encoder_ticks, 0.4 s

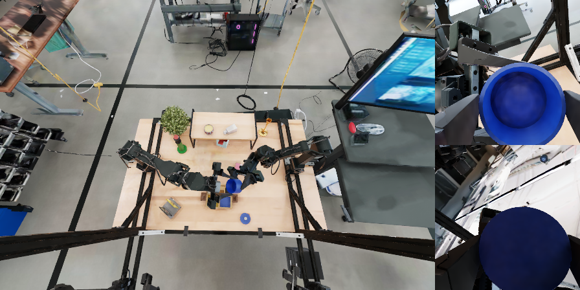R joints 6 90 45 67 -49 -121, -167 -66 326, -81 55 22, -30 -70 65, 60. L joints -25 101 98 -20 -24 9, -173 -41 349, -1 -93 -36, -95 12 -29, 60. Camera -302 11 1037, 42 1 -91, 1 -100 0
2121,3075,2561,2809,1493,668,60,1763,3198,3167,1825,1771,2153,60

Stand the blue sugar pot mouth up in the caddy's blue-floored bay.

2121,3075,2561,2810,1493,669,76,1765,3197,3165,1825,1774,2153,50
